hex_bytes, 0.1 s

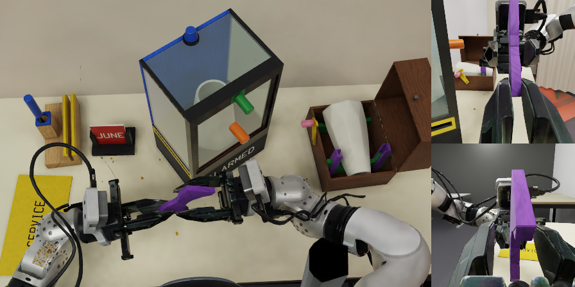R -38 690 245, -96 -21 -17, -17 1 98, 31. L -63 714 241, 97 -18 17, 17 -2 -99, 7. Camera 875, 1 90 44, 100 -1 0

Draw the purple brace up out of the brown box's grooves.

7FE7F080A81180A80A8EA7F18028078027FC7F0FFF
